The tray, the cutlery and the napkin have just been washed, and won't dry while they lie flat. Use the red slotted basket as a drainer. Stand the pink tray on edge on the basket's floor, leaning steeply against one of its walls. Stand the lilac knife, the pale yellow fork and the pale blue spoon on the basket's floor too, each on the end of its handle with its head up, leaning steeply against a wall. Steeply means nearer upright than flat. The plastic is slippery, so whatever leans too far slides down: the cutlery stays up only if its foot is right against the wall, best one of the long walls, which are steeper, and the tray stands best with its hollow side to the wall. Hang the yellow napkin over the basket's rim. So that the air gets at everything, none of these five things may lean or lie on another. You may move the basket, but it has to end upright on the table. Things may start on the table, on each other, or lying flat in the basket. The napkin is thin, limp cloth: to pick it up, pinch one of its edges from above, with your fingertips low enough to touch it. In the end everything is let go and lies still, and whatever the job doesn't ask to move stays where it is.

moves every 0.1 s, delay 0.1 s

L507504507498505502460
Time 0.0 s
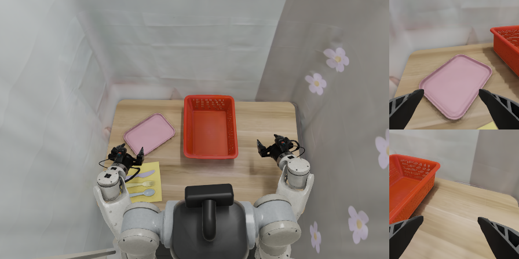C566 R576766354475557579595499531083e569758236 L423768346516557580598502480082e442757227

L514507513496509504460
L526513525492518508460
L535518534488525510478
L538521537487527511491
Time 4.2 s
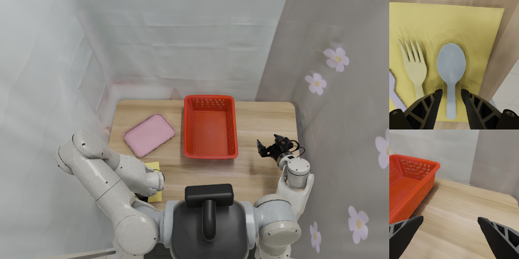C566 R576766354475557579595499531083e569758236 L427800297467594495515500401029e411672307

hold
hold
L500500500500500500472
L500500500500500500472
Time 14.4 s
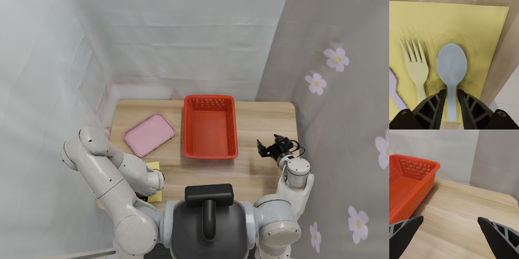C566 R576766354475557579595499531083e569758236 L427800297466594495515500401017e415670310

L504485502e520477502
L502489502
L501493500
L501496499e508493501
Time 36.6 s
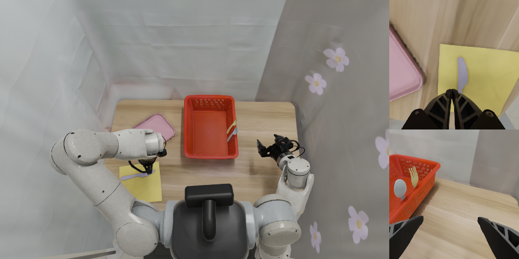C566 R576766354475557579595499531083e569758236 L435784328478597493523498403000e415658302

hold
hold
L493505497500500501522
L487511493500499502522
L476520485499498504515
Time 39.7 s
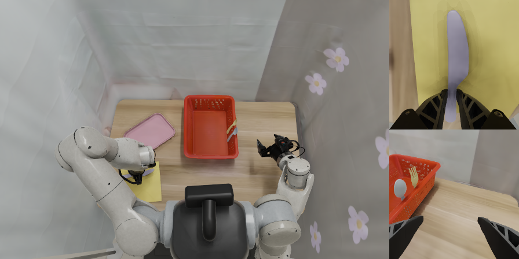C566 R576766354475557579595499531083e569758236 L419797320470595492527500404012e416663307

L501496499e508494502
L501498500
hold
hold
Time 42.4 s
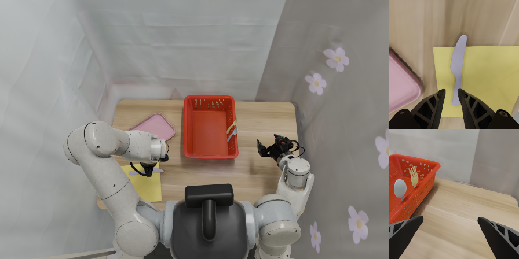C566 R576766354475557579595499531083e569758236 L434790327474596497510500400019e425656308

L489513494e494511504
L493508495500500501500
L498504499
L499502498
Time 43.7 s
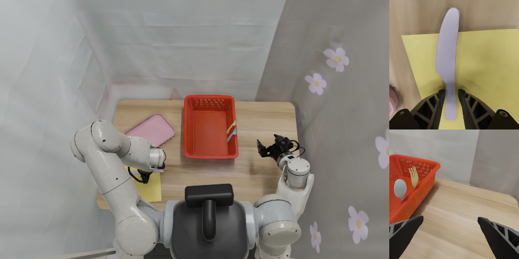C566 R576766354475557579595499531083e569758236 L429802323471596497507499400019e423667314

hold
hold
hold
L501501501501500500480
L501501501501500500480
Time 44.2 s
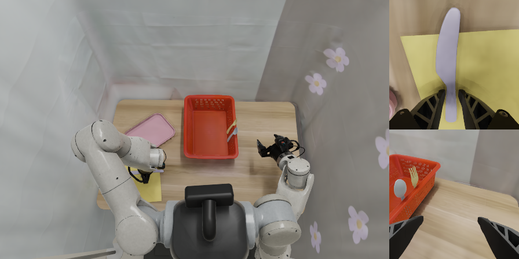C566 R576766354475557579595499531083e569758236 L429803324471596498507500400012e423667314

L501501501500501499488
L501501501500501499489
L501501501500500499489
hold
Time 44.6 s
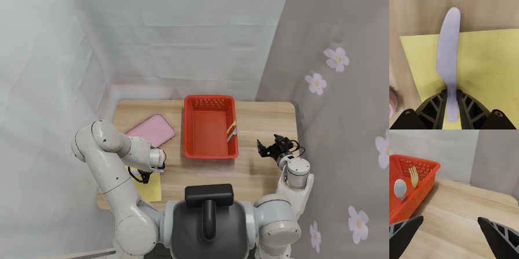C566 R576766354475557579595499531083e569758236 L429803324471596498506500400012e423667314

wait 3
L501493501501500500506
L501486501
L500486500
L500490499
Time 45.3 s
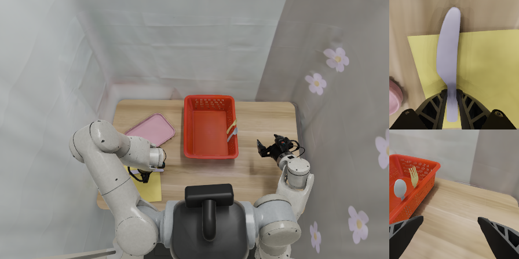C566 R576766354475557579595499531083e569758236 L429799324471596499506500400012e423664313

L500494500
L500498500
hold
hold
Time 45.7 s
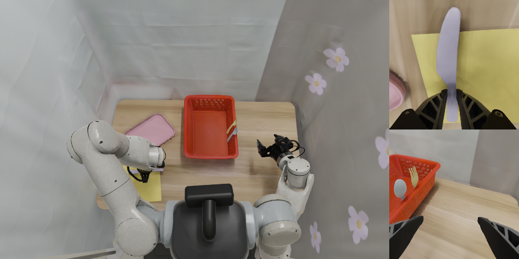C566 R576766354475557579595499531083e569758236 L430798324471596498506500400012e423662311

L507494505500500497500
L514488509500500495500
L527477520501500491500
L537469526502500488500
L542464532503500487500
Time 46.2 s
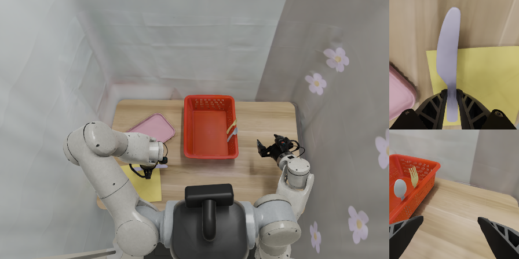C566 R576766354475557579595499531083e569758236 L440789330483598498507500400012e423657307

L544464531503500486500
L545465533503500484500e487494486
L546466533502500484500e485501490
L548468535503500483500
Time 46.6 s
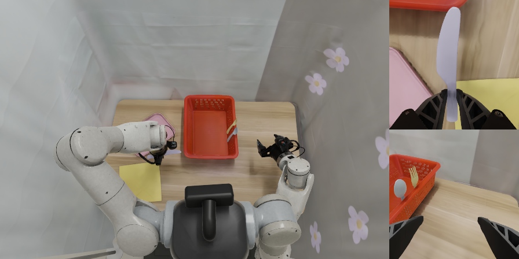C566 R576766354475557579595499531083e569758236 L458775342505600501507500400012e420653303

L549470535503500483500
L549474533502500482500
L550476533502500482500
L551479534502500481500e495523513
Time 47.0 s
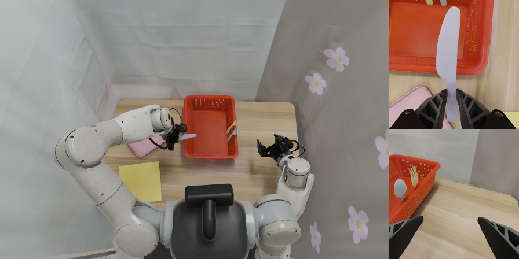C566 R576766354475557579595499531083e569758236 L479764356531595504507502400012e419656304

L552481534502500480500e496528517
L552486534502499479500
L554489534502500479500
L554496534502500478500
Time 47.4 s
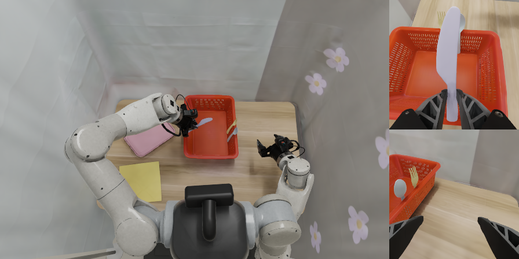C566 R576766354475557579595499531083e569758236 L502757370558581507507503400012e420668312

L554499534502500478500e513547524
L551505532501500479500e516552523
L550507530501500478500
L536508523501499484500
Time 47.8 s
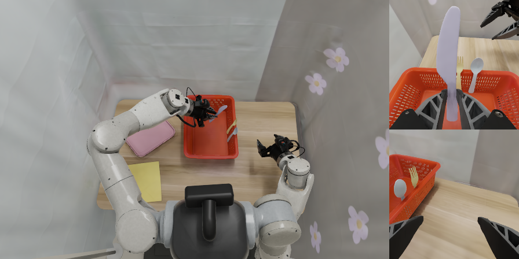C566 R576766354475557579595499531083e569758236 L522758381578562508507504400012e426682320

L524506517500499489500
L514502511500500493500
L508502506500500496500
L504500503
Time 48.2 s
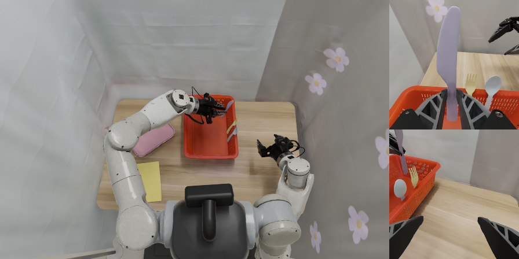C566 R576766354475557579595499531083e569758236 L531760387587549509508503400012e433693324

L503500500
hold
hold
hold
hold
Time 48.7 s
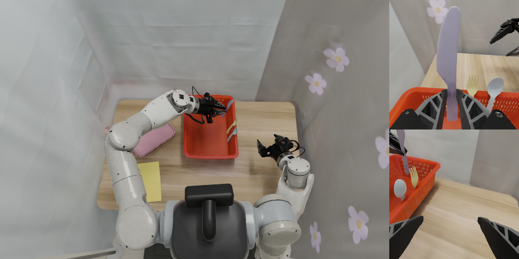C566 R576766354475557579595499531083e569758236 L531760387587549509508503400012e433694324

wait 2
L502508500
L504516500
L507531500500500499500
L508541501
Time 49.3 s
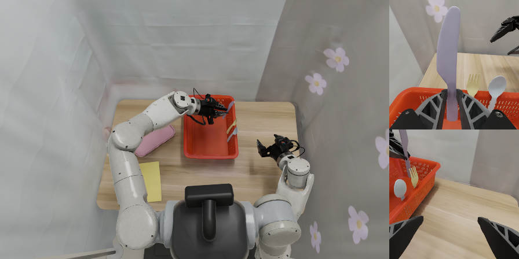C566 R576766354475557579595499531083e569758236 L533764387588547508508503400012e436697324

L508546500500500499500
L508542502e518538497
L507532502500499499500e515531496
L507520502
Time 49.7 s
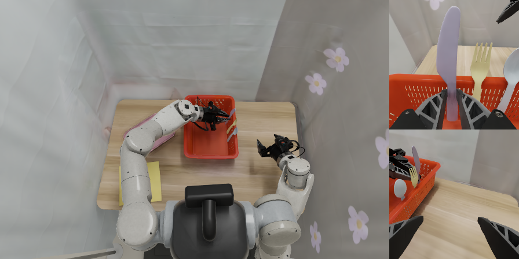C566 R576766354475557579595499531083e569758236 L537781387589546508507503400012e443710324

L504510502500500499500
L502508501
L500504502
hold
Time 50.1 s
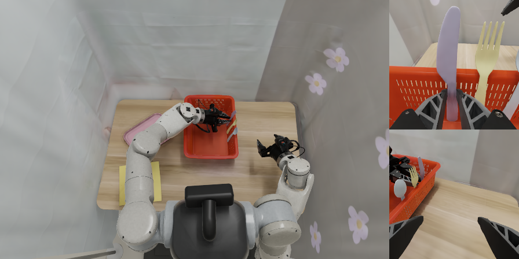C566 R576766354475557579595499531083e569758236 L539786387589545508508503400012e447715323

hold
hold
L499500500500499499516
L499500500500499499516
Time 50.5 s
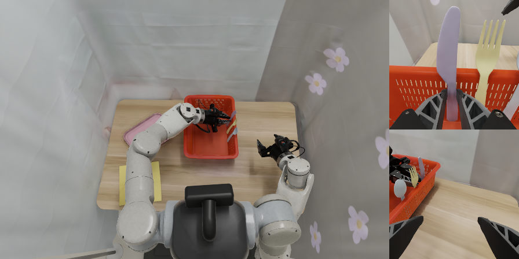C566 R576766354475557579595499531083e569758236 L539785388589544508508503400015e447715323

L499501500500500500510
hold
hold
hold
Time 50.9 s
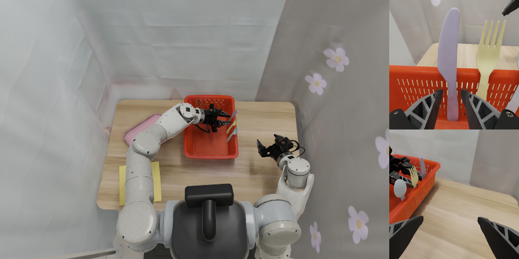C566 R576766354475557579595499531083e569758236 L539785388589544508508503400027e446715323

hold
L492494499
L484489499
L468482497505500510500
L459480490509501519500
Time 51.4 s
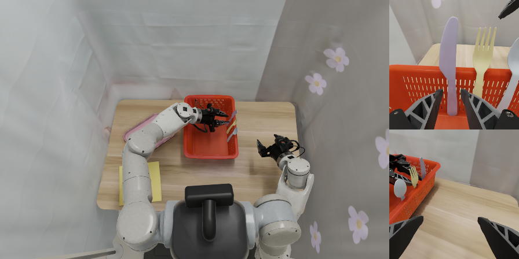C566 R576766354475557579595499531083e569758236 L532783387586549510509505401027e439708323

L459477483511502524500
L462482477512502528500e466448489
L462482476513503530500e473453486
L462480477513503529500
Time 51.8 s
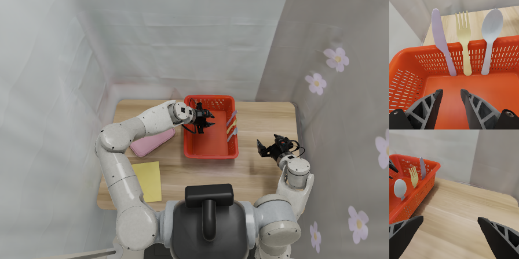C566 R576766354475557579595499531083e569758236 L513776380560577520501525403027e426686320

L460481477513503529500
L457484477513504529500
L454488472511509528500
L451492467509513528500e492471483
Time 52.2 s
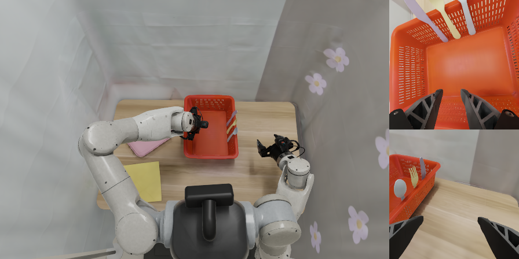C566 R576766354475557579595499531083e569758236 L497770372529590532484538409027e422671315

L450500462504518524500e487478481
L453507458499522519500
L454513457494525514500
L457517456491527511500
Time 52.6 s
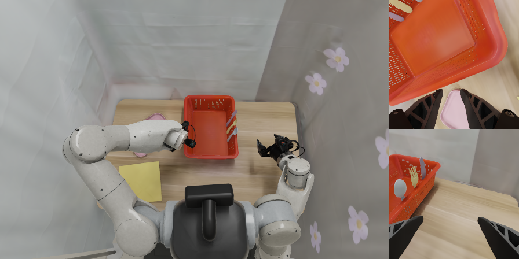C566 R576766354475557579595499531083e569758236 L475772354508595529442528423027e417661306

L460520457488527508500
L464522457485527505500e483502486
L466523461484527503500e483509492
L469525463483526502500
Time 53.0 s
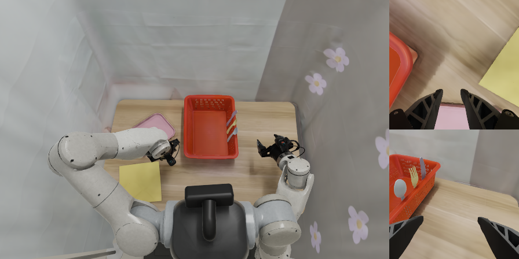C566 R576766354475557579595499531083e569758236 L461781336508600505413509452027e413659301

L472525466483524501500
L474524468483523500500
L481518477487516500500
L487512486492510501500
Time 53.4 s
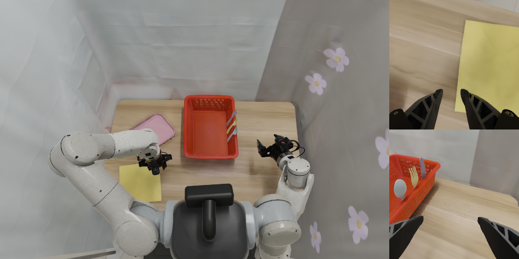C566 R576766354475557579595499531083e569758236 L451791322505598479402501481027e411663303

L493507493496507501500
L495505496497504500500e497507502
L497502499e496505500
hold
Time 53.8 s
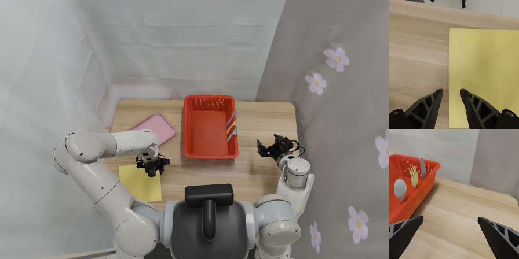C566 R576766354475557579595499531083e569758236 L449793319503596474401500488027e412666305

hold
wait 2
L501509503
L502518504500499500505
L501522502
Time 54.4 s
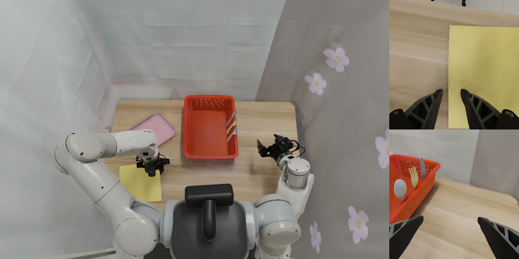C566 R576766354475557579595499531083e569758236 L449796320504596474401500487029e412668306

L501522502
L501516501
L500510501
L500504501
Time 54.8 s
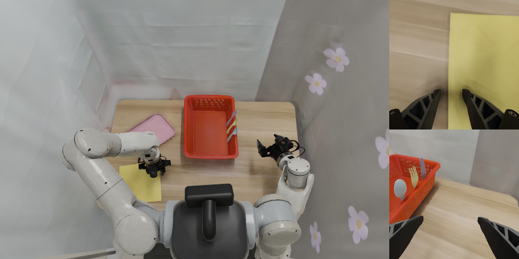C566 R576766354475557579595499531083e569758236 L449803321504596474401500487032e413673310

hold
hold
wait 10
L501502500501500501468
L501502500501500501468
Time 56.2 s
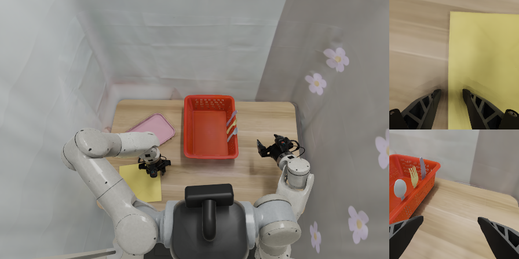C566 R576766354475557579595499531083e569758236 L449803321502596474401499487019e413674310

L503501500500500499481
L500500501500499500492
L500500501500500500492
L500500501500500500492
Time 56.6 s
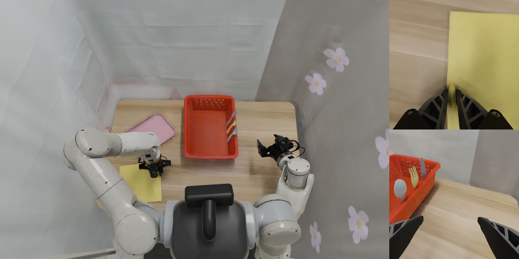C566 R576766354475557579595499531083e569758236 L450803320503596474401500487009e413673310

hold
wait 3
L501490500
L502481500500498500492
L517472503501487500492
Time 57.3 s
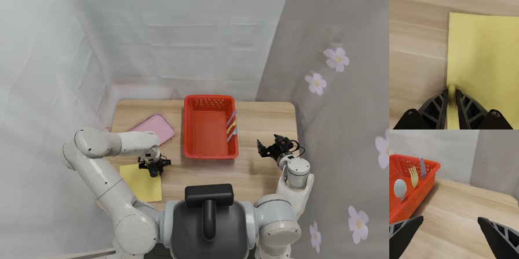C566 R576766354475557579595499531083e569758236 L450799321503596474401500486009e414671309

L531468506500477500492
L541469509500473500492
L543473509501470501492e502493498
L544476506501470501492e499498498
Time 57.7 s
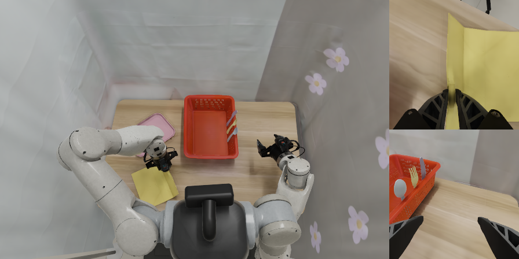C566 R576766354475557579595499531083e569758236 L463788324511597477412499453009e415665307

L545478504500470500492
L543480500500471499492
L542481498500472499492
L541483493500473500492
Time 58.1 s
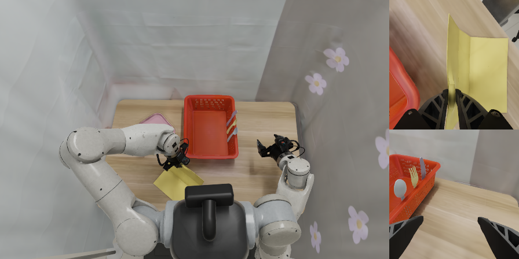C566 R576766354475557579595499531083e569758236 L483778326521597486448499415009e416665308

L541484491500473500492e500515507
L539485490499474499492e499521509
L539485492499474498492
L532483508500479499492
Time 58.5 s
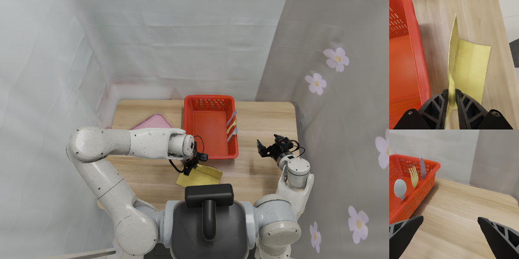C566 R576766354475557579595499531083e569758236 L500771325526597496487500401009e417669311

L527481523500484499492
L515482538501490500492e518486505
L506485541500497500492e518480502
L500488537
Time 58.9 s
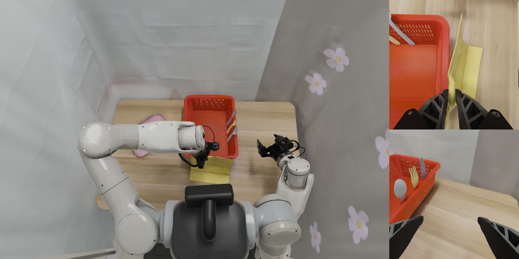C566 R576766354475557579595499531083e569758236 L507764336526596499501499400009e423669314

L499492529
L499495517
L499497511e508488498
L499499505e507489498
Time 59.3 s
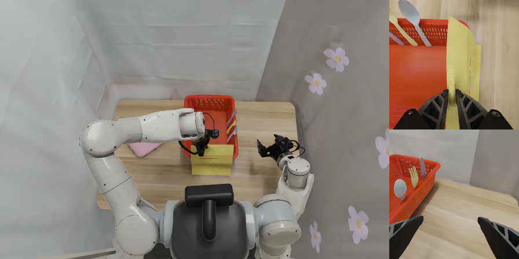C566 R576766354475557579595499531083e569758236 L507762345527596500501499400009e426666315

L499499502
hold
hold
hold
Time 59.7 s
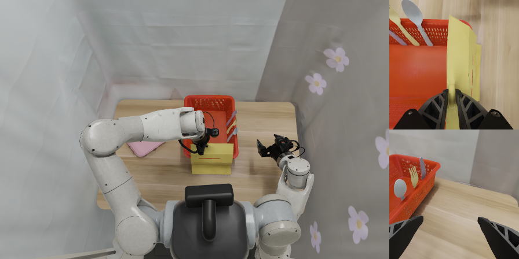C566 R576766354475557579595499531083e569758236 L507762345526596500502500400009e428665315

hold
L499509501497500500492
L499518502494500500492
L498529504492499500492
L499534504490499500492
L498534503490500500492
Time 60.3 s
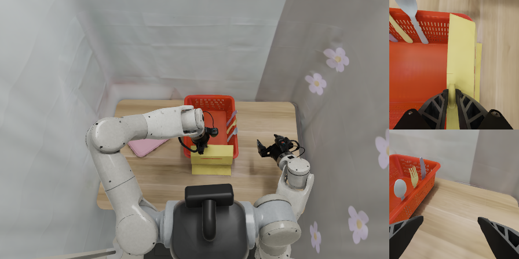C566 R576766354475557579595499531083e569758236 L507772346527596489502488401009e431669318

L499532504492500500492
L499530502493499501492
L499528500494499501492
L499525499495500500492e504523506
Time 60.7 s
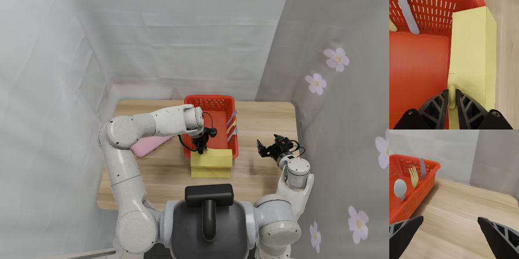C566 R576766354475557579595499531083e569758236 L507783347527594480502478402009e436677322

L499522499495500500492e503523505
L500515499496500500492
L500510500
L500505500
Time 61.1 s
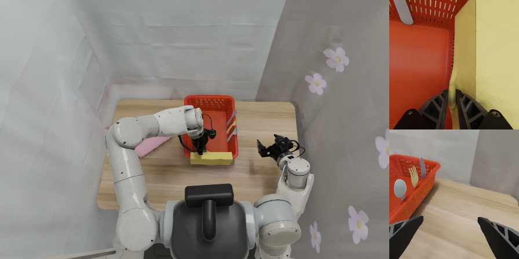C566 R576766354475557579595499531083e569758236 L506790346526593474502473404009e438684324

L499503499
hold
hold
hold
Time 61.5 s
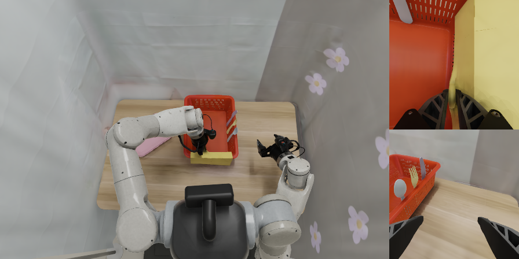C566 R576766354475557579595499531083e569758236 L506791346526593474502472404009e438685325

hold
hold
hold
hold
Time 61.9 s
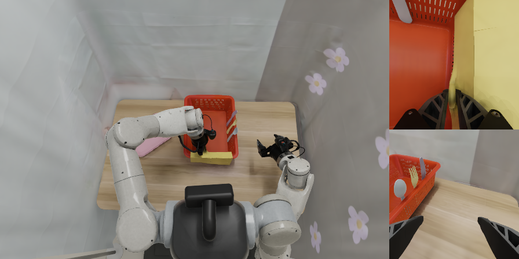C566 R576766354475557579595499531083e569758236 L506791346526593474501472404009e438685325

hold
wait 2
L500499504500500500518
L500499508500500500518
L501487512500500500514
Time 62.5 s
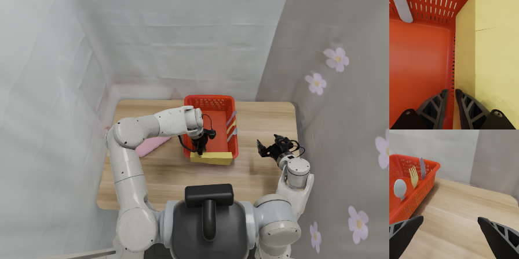C566 R576766354475557579595499531083e569758236 L506791348526593474502472404023e438684324

L501475513
L501459516
L501451513
L484457513502488506500e482478490
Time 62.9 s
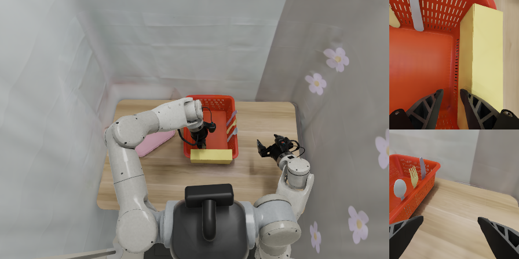C566 R576766354475557579595499531083e569758236 L506777352526593473501472404026e437678323

L466468512503478512500e474480487
L458479509503474514500
L456486509504473516500
L451496509506474515500
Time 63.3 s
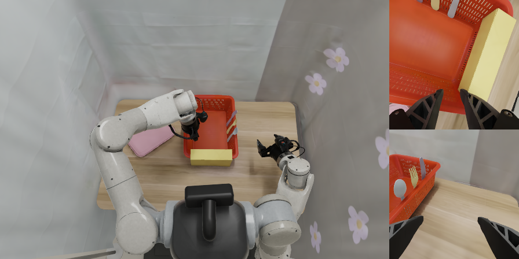C566 R576766354475557579595499531083e569758236 L488768357513598485543481412026e429670318

L447500511509475515500
L445516509516482512500e489478484
L449530507521490508500
L459543498522500503500
